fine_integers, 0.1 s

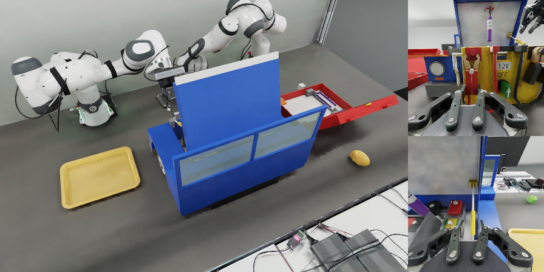R 475 -192 307, 75 1 -66, 1 -100 0, 42. L 274 81 98, 100 2 -5, 2 -100 2, 31. Camera 1335 -459 1077, -64 29 -71, 41 91 0
47529,-19247,30657,-28578,-151,-13013,4183,27447,8067,9824,-22802,-381,-21595,3064

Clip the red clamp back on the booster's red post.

47531,-19243,30661,-28591,-153,-12990,4223,28292,7955,9711,-22892,-253,-21557,22
